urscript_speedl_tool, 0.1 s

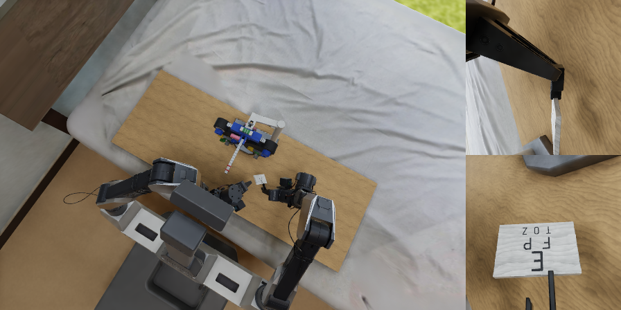R 145 1133 113, -64 72 27, 77 62 15, 17. L 64 1087 132, 66 61 43, -55 79 -27, 21. Camera 1229, 0 97 23, 100 0 0

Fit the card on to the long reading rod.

speedl(in_tool([-0.005, 0.003, 0.000, -0.02, 0.02, 0.00]), a=5) # right
rq_move(255) # right
speedl(in_tool([-0.006, 0.005, -0.007, 0.00, 0.00, 0.00]), a=5) # left
rq_move(201) # left
